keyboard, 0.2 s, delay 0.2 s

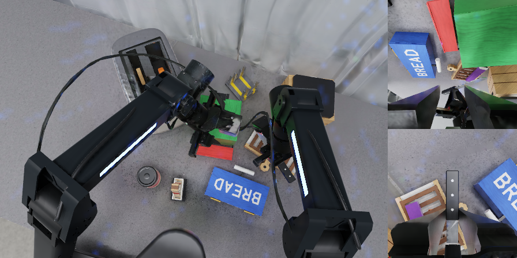R 239 701 98, 17 93 -33, -86 -2 -51, 20. L 66 641 154, 57 79 -23, 34 3 94, 36. Camera 797, 0 97 26, 100 0 0

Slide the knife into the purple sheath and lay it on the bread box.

R> a8 r3 s3 e8 x20 L> f1 w2
